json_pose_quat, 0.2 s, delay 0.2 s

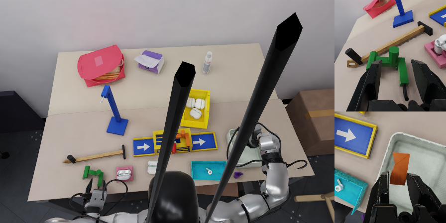R 314 -310 103, 37 23 -90, 35 -93 -9, 21. L 180 272 70, 97 0 -23, -9 -91 -41, 40. Camera -49 21 1004, 49 -3 -87, -5 -100 1
{"right": {"position": [0.314, -0.310, 0.103], "rotation": [0.083, -0.961, -0.163, -0.206], "gripper": 0.021}, "left": {"position": [0.180, 0.272, 0.070], "rotation": [0.136, -0.767, 0.169, -0.605], "gripper": 0.040}}

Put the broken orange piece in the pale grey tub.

{"right": {"position": [0.304, -0.331, 0.063], "rotation": [0.043, -0.958, -0.128, -0.254], "gripper": 0.006}, "left": {"position": [0.190, 0.276, 0.061], "rotation": [0.143, -0.760, 0.177, -0.608], "gripper": 0.039}}
